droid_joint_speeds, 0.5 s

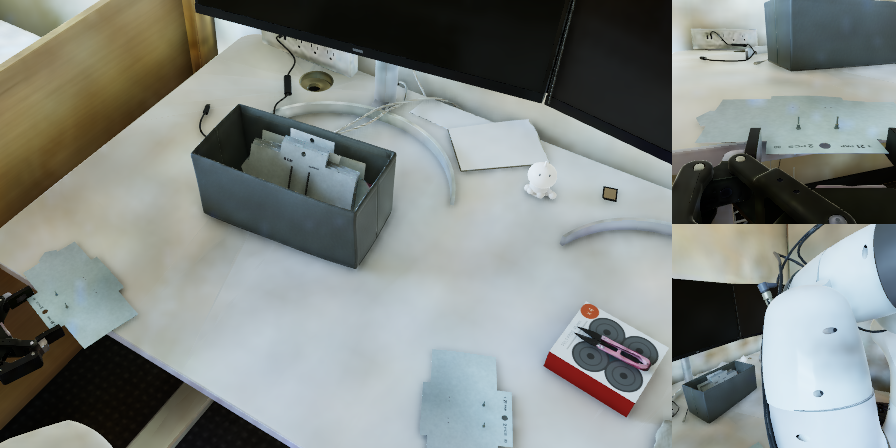R joints 55 54 17 -120 -91 76 -5, 367 306 7, 90 -44 -1, -44 -90 0, 88. Camera -72 -336 915, 62 25 -74, 38 -93 0

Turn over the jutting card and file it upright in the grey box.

[0.00, 0.00, 0.00, 0.00, 0.00, 0.00, 0.00, 0.00]
